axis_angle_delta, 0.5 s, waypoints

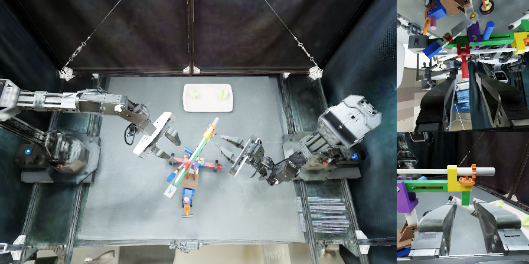R 9 -100 174, 56 83 6, 82 -57 8, 24. L -72 40 268, -35 -60 -71, 83 -56 6, 30. Camera -319 -5 974, 41 -2 -91, -2 -100 2

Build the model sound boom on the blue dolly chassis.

right position: -3.4 -0.7 0.0; rotation: -0.09 0.45 0.89 6.5; gripper: 2.3
left position: 1.4 0.5 0.0; rotation: 0.43 -0.87 0.23 6.5; gripper: 3.0
